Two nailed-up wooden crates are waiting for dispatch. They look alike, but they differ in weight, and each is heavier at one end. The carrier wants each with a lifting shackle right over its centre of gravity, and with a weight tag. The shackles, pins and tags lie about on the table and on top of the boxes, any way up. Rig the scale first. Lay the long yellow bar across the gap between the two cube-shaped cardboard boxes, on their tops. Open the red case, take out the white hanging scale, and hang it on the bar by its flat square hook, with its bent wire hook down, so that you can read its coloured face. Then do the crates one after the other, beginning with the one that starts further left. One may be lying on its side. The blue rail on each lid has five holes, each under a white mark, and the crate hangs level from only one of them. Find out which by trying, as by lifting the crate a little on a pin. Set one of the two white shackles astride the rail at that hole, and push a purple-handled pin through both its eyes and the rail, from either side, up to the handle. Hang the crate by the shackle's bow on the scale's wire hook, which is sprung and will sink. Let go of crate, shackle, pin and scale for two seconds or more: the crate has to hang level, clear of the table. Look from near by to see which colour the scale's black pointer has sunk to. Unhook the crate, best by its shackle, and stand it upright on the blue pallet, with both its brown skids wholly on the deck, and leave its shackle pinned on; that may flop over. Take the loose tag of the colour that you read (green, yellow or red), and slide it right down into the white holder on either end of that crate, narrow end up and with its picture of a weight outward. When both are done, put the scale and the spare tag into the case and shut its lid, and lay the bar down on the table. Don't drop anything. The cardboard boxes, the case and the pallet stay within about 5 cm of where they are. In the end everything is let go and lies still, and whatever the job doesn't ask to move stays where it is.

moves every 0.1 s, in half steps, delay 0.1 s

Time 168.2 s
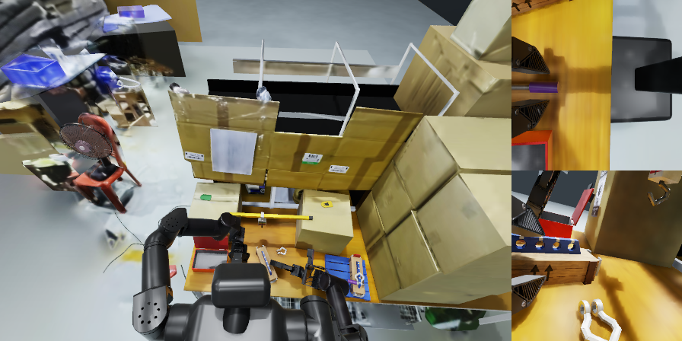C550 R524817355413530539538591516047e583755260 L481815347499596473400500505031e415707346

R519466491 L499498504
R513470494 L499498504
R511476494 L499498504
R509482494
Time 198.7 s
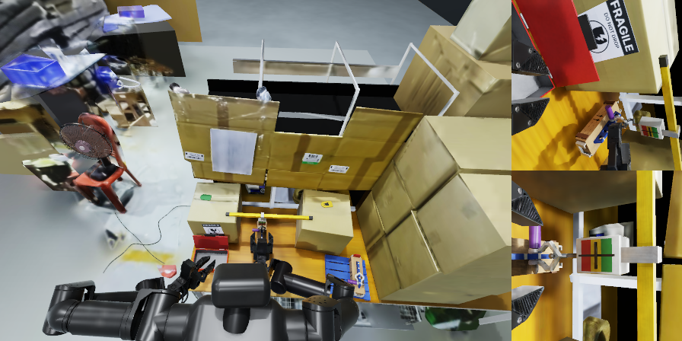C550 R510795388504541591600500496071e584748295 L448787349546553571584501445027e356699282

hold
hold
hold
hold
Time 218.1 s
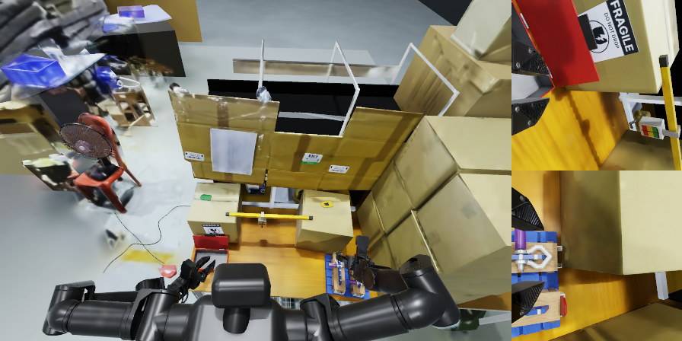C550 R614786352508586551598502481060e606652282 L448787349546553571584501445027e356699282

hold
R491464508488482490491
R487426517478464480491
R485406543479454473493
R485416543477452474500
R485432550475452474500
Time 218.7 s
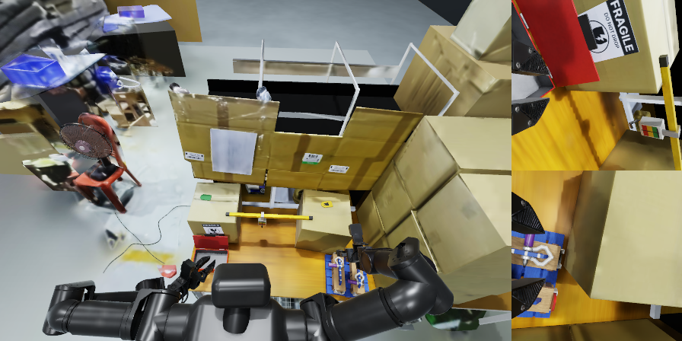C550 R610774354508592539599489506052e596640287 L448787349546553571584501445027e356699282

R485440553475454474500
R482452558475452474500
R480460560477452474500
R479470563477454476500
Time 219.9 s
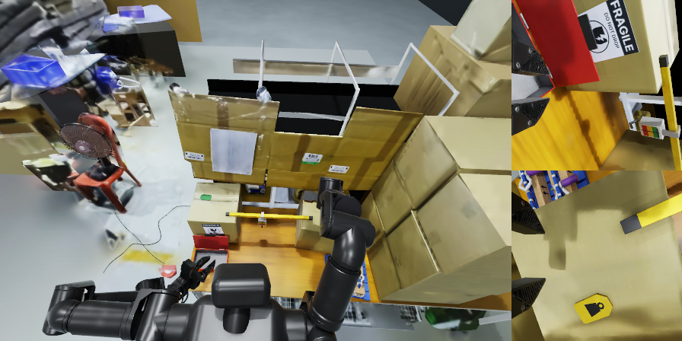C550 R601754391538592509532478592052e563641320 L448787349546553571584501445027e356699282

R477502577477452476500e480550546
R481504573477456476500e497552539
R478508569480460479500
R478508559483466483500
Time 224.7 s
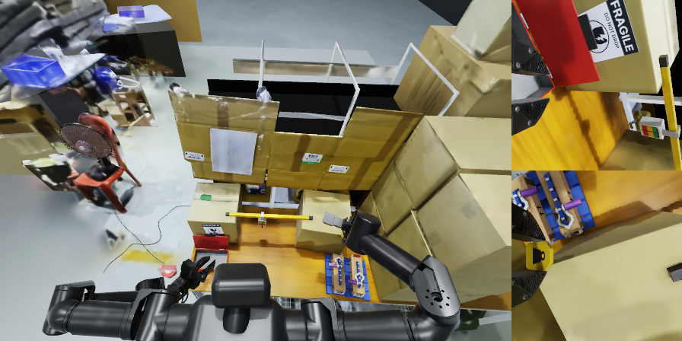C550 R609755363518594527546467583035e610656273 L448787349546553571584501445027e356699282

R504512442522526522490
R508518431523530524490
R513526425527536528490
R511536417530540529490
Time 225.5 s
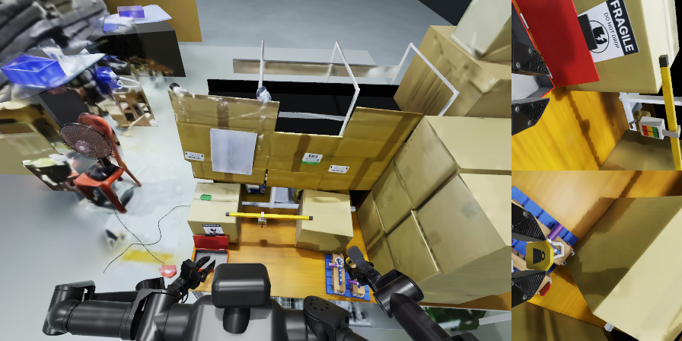C550 R610767337504582557587469539035e604658235 L448787349546553571584501445027e356699282

R495578430528544531490
R498580435528544530490
R492584443525540528490
R491586449525536526490
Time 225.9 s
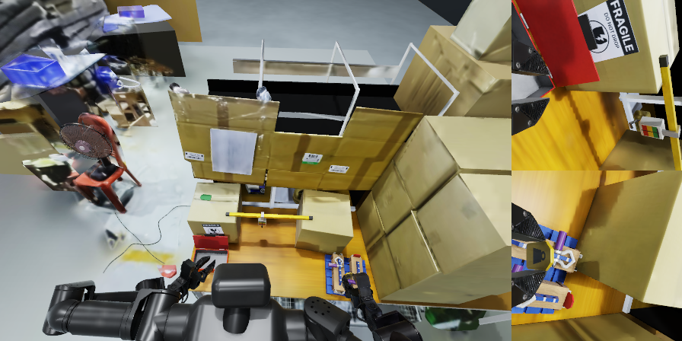C550 R609781325507569572598483506035e604668228 L448787349546553571584501445027e356699282

R489582459523532524490
R490578465520528521490
R491566481512516512490
R494560491507508505490
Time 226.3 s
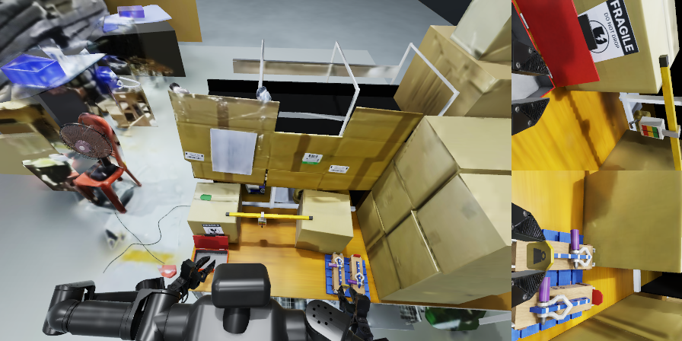C550 R607796317514558580599498484035e608686228 L448787349546553571584501445027e356699282

R498530502504504501490
R500512502e506512511
Re506500509
hold
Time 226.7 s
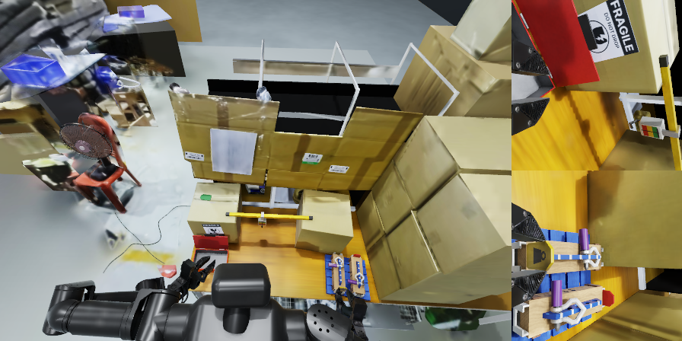C550 R606801317515557581598500482035e609693230 L448787349546553571584501445027e356699282

R503502495
R504500497
hold
hold
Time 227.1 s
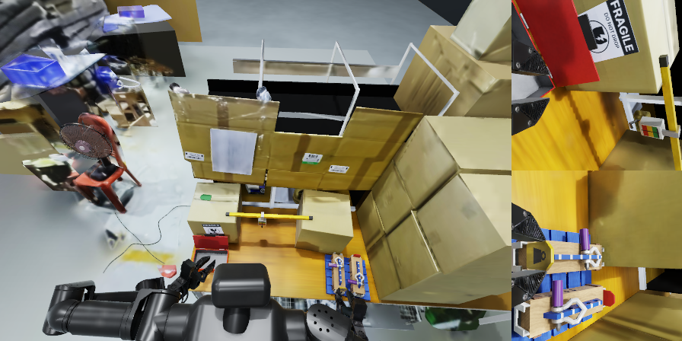C550 R607802317515557581598500482035e610693230 L448787349546553571584501445027e356699282

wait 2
R502504502
R500508502
R500506502
hold
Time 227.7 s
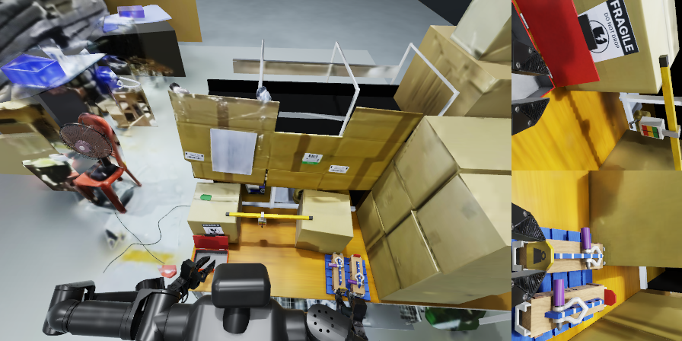C550 R607802317515557581598500481035e610694231 L448787349546553571584501445027e356699282

R500506500
R500510500
R498508502
R498506502
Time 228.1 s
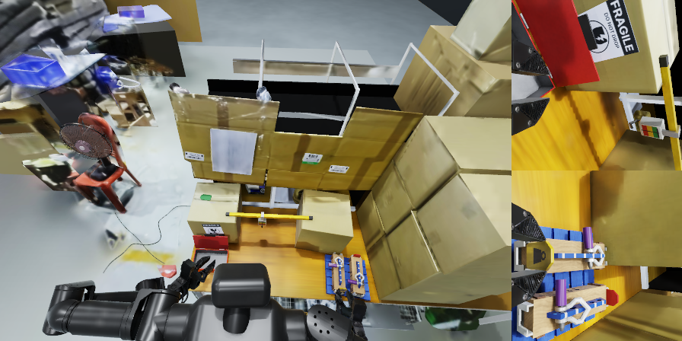C550 R607804317515557581598500481035e610695231 L448787349546553571584501445027e356699282

R498510502
R500508500
R500508502e491510485
R500510502e488512480
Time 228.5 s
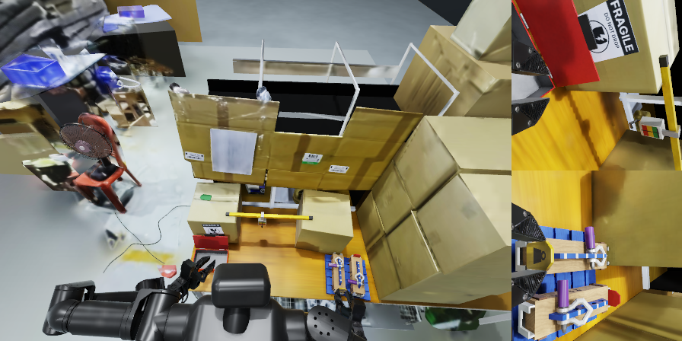C550 R607805317515557581598500482035e610697231 L448787349546553571584501445027e356699282

R502510500
R500510498
R498510498
R500512498e484514479
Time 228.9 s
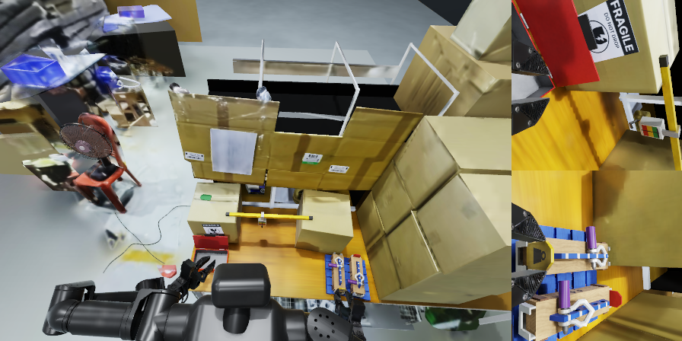C550 R607807317515557581598500481035e608699228 L448787349546553571584501445027e356699282

R500514498e481516473
R502510500
R500508502
R500510500
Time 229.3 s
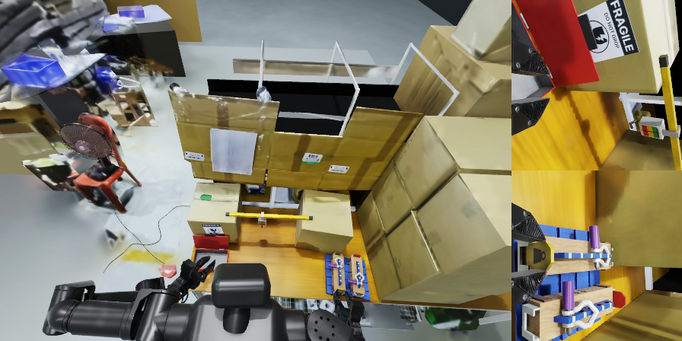C550 R607809317515557581598500481035e606701225 L448787349546553571584501445027e356699282

R500512500e477518472
R500512500e471520465
R504504501
R503500504
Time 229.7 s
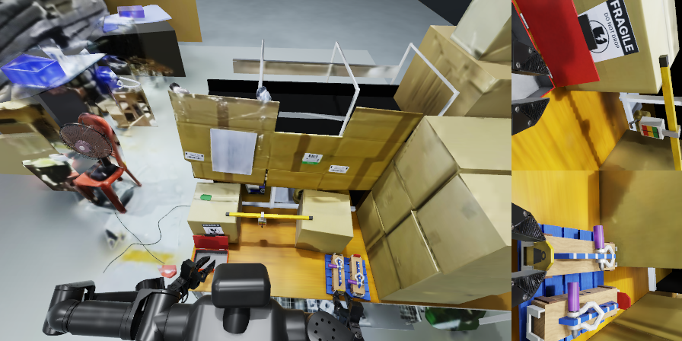C550 R606811317515557581598500482035e603704222 L448787349546553571584501445027e356699282

R500500502
hold
R500500502500500500514
R500500502500500500513
R500500502500500500512
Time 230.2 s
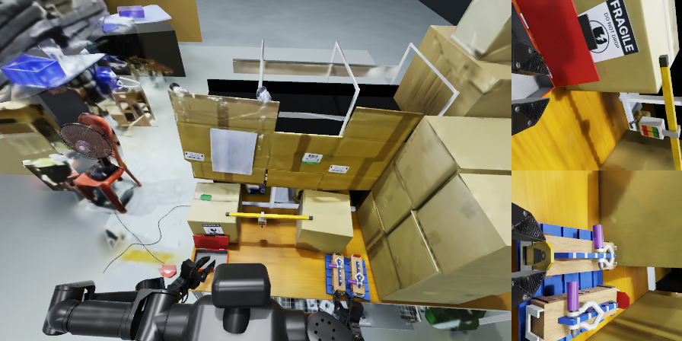C550 R607811317515557581598500481038e602704221 L448787349546553571584501445027e356699282

R498500502500500500505
hold
hold
hold
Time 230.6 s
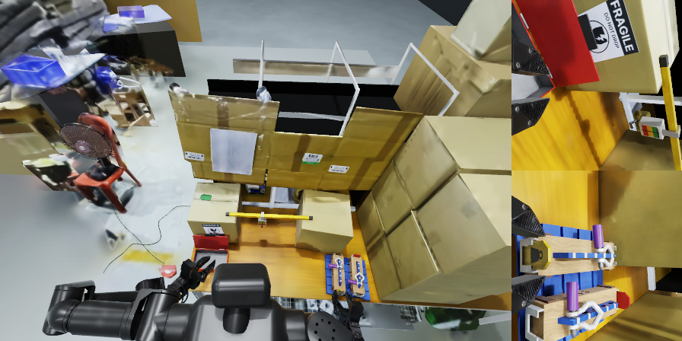C550 R607811317515557581598500481046e602703221 L448787349546553571584501445027e356699282

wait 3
R497478484
R495454470
R494446458
R496446456e481436471
R497468472e484462479
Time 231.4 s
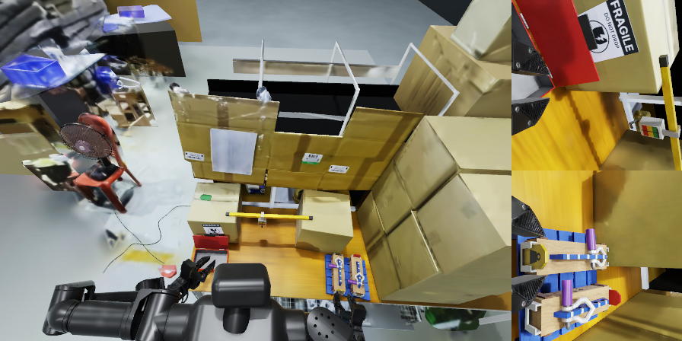C550 R605802313515556581598500482046e601696219 L448787349546553571584501445027e356699282

R501490486
hold
hold
hold
L502458534500512500525
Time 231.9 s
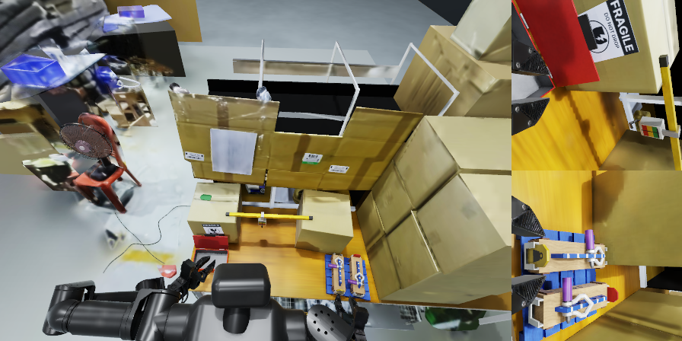C550 R605800310515557581598500481046e600692216 L448787349546553571584501445027e356698282

L503418571500526498525
L497388604509534503519
L491394609511536506506
L487402618511536514500
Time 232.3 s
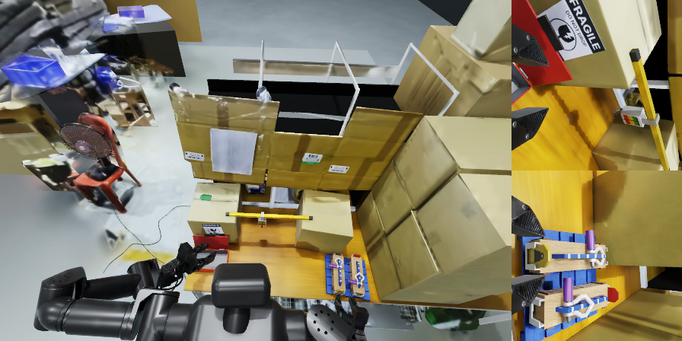C550 R605800310515557581598500481046e599692216 L449774361560554560572498430051e356687284

L484408625509534519500
L487416616509530519500
L490432601508524519500
L492446591504522520500
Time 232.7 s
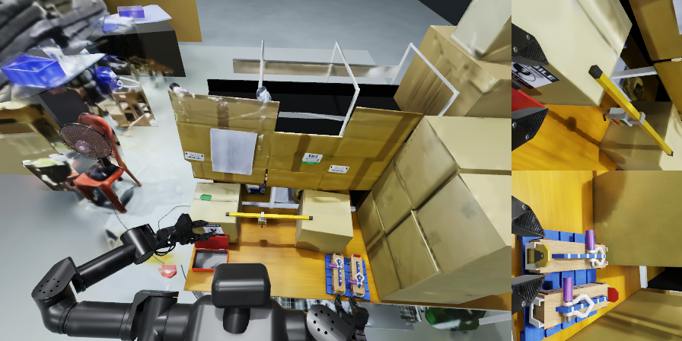C550 R605800310515557581598500481046e599692216 L445761381564562545551509415051e357691288

L498444590502522520500
L503444593500524524500e561596613
L503446595501526530500
L501454593497528537500
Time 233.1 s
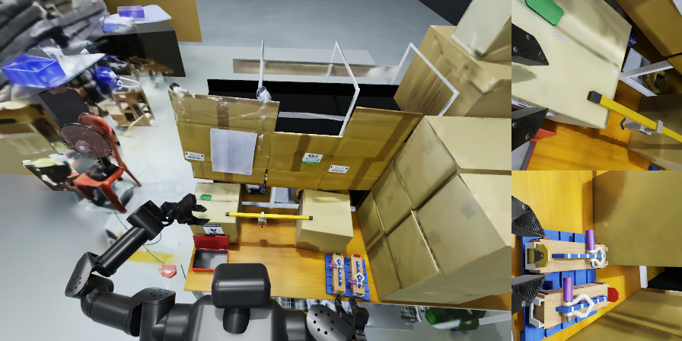C550 R605800310515557581598500481046e599692216 L441756396556576532533515407051e365712304

L492464593492530544500
L490472589490528548500
L487480586490528548500
L487490574486528547500
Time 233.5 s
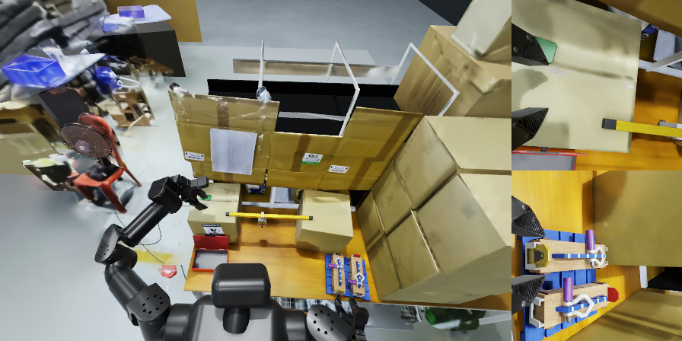C550 R605800310515557581598500481046e599692216 L437754410537591517512514402051e378708325

L484498566484524548500
L489500553487520539500
L493502542490516532500
L496500525495508517500
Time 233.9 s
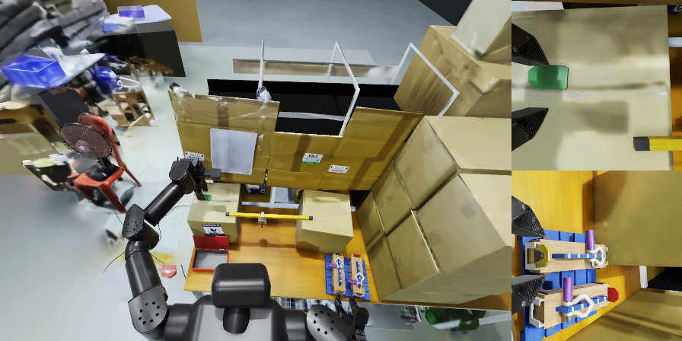C550 R605800310515557581598500481046e599692216 L433755423505600501489502401051e399699342

L504496509
L500494502
hold
hold
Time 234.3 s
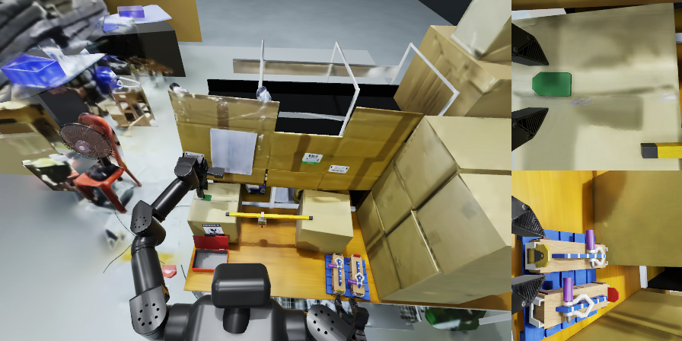C550 R605800310515557581598500481046e599692216 L433755425500600500487500401051e405697344

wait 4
L500522502
L500542502
L500548500
L500540498
L502534498
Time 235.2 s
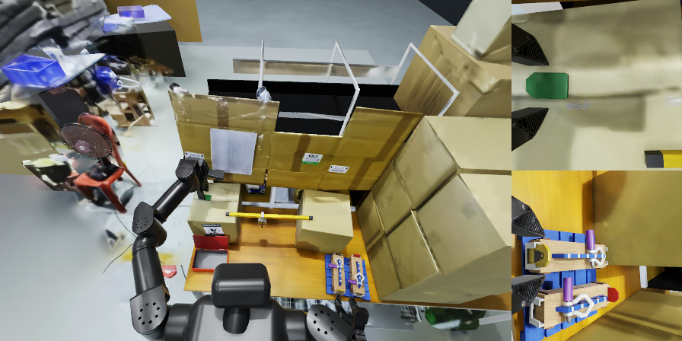C550 R605800310515557581598500481046e599692216 L433761426500600500487500401051e405699344

L502534498e498500500
L502524498e498494500
L492504501
L492500501500500502460
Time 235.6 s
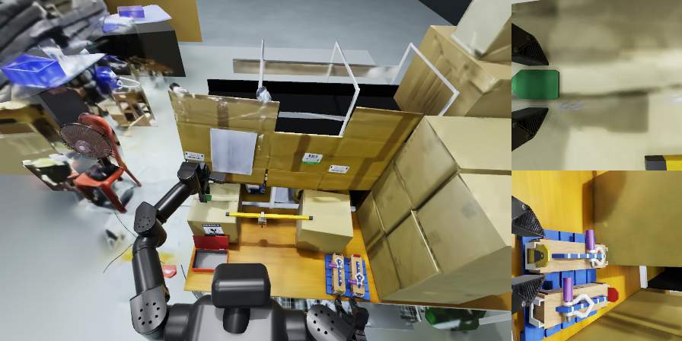C550 R605800310515557581598500481046e599692216 L434766426501600500486500401051e405699344

L494500501500500500460
L496502501500500500460
L498504498500498500466
L498504498500498500466
